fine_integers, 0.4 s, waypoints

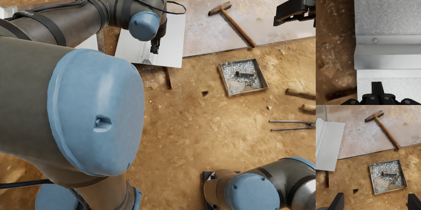R 379 -314 438, 48 0 -88, -2 -100 -1, 87. L 547 1 109, 0 0 -100, 99 -12 0, 1. Camera 57 0 758, 35 -1 -94, 0 -100 1
37903,-31435,43808,-30404,351,-7739,8724,54705,57,10863,-23527,-20814,42,148

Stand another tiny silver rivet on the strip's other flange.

37904,-31436,43811,-30404,351,-7740,8728,54673,96,7730,-23480,-20825,76,0
